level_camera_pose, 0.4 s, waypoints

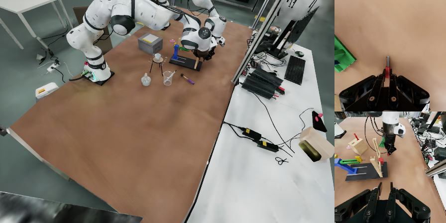R 319 690 1005, 24 82 52, 91 0 -42, 30. L 456 856 1281, -6 100 -1, 28 0 -96, 15. Camera 876, 5 81 58, 100 -7 0
R580673501524582552591500458030 L614714570494600499528500404015

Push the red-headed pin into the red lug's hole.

L614705569492599494539497408000
